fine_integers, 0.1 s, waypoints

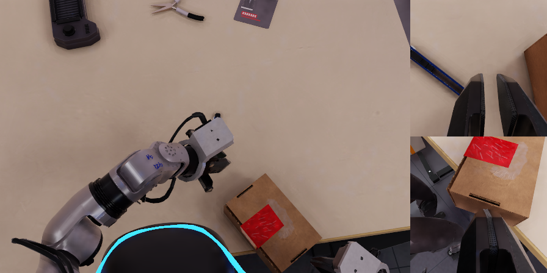R 99 -223 81, 51 61 -61, 77 -64 0, 0. L 307 -99 59, 21 -66 -72, -93 -37 6, 14. Camera 30 -26 815, 40 -5 -92, -13 -99 0
9948,-22257,8105,-22808,-10760,-11292,0,30726,-9865,5910,21276,-14006,8000,1385

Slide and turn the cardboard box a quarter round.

9971,-22250,8158,-22795,-10738,-11357,0,28843,-10404,7247,17526,-16540,7411,1120
